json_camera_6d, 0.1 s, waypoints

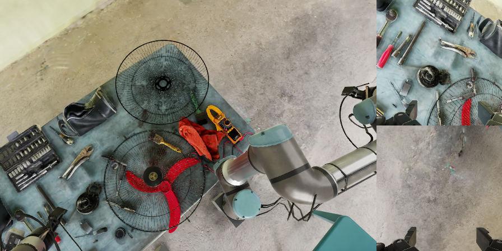R 707 -120 1059, 3 -8 100, -91 -41 0, 88. L -462 346 886, -6 -6 100, 38 -93 -3, 88. Camera 1289, 0 -28 -96
{"right": {"position": [0.707, -0.120, 1.059], "rotation": [-0.413, 0.907, 0.083, -0.910, -0.415, -0.002], "gripper": 0.088}, "left": {"position": [-0.462, 0.346, 0.886], "rotation": [-0.924, -0.374, -0.078, 0.377, -0.925, -0.033], "gripper": 0.088}}

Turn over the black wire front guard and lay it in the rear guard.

{"right": {"position": [0.707, -0.120, 1.060], "rotation": [-0.412, 0.907, 0.081, -0.911, -0.413, -0.006], "gripper": 0.088}, "left": {"position": [-0.442, 0.361, 1.007], "rotation": [-0.813, -0.548, 0.196, 0.516, -0.834, -0.194], "gripper": 0.088}}
